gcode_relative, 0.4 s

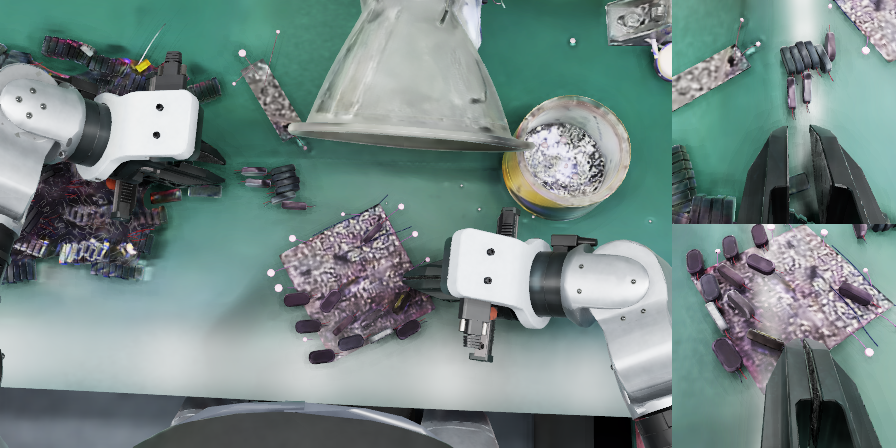R 201 -62 12, 7 82 -56, 100 -7 1, 0. L 283 108 22, -1 -71 -70, -100 1 0, 11. Camera 102 -1 711, 20 1 -98, 5 -100 0

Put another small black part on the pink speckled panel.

T2 G91 G1 X-0.8 Y-5.9 Z-6.9 A0.1 B-0.1 C0.0 S10.1
